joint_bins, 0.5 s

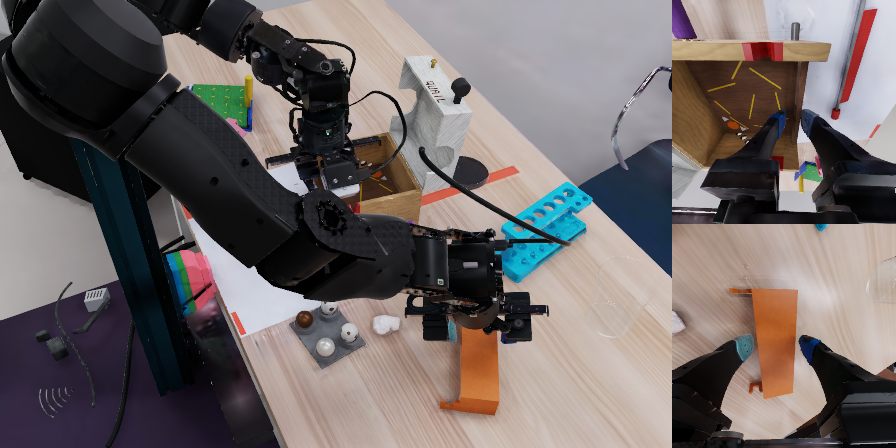R joints 45 36 -67 35 18 36 -16, 360 -273 33, 31 10 -95, 82 -53 21, 57. L joints -47 -10 78 63 -34 -40 69, 275 18 67, 1 0 -100, -99 14 -1, 18. Camera -18 -644 771, 29 62 -73, 91 -43 0

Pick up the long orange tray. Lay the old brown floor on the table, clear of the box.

128 128 128 128 128 129 127 7 129 128 127 129 130 126 129 0
